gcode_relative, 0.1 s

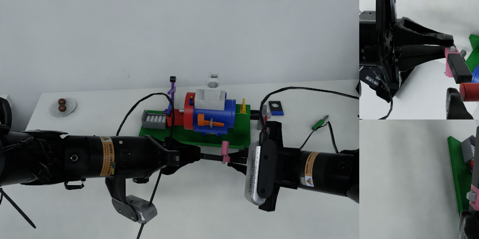R 311 -59 101, 52 68 -51, 79 -16 60, 9. L 290 28 152, 34 -82 -46, 57 57 -59, 27. Camera -12 20 547, 69 4 -72, 0 -100 -5

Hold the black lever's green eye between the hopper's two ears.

T1 G91 G1 X0.0 Y0.0 Z0.0 A0.0 B0.0 C0.0 S0.0
T2 G91 G1 X1.2 Y-5.2 Z-4.0 A0.0 B0.0 C0.0 S28.1
